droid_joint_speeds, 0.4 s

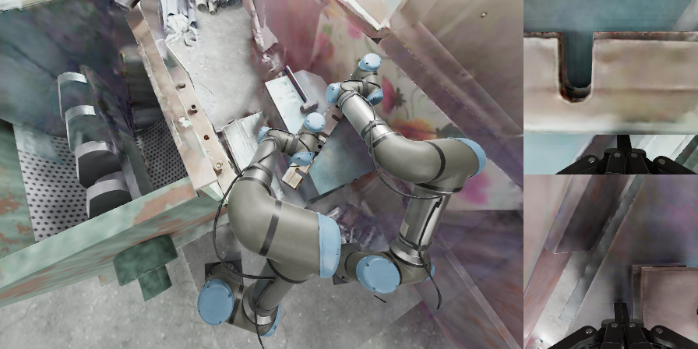R joints -89 -140 -62 -63 87 -230, 806 -420 36, 4 -5 -100, -77 64 -7, 1. L joints -115 -129 -88 -51 90 104, 564 -137 9, 1 -2 -100, -77 64 -2, 0. Camera 219 144 895, 26 -9 -96, -12 -99 6

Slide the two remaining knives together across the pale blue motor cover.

[0.01, 0.04, -0.08, 0.06, -0.02, 0.01, 1.00, -0.02, 0.02, -0.03, 0.03, 0.00, -0.02, 1.00]
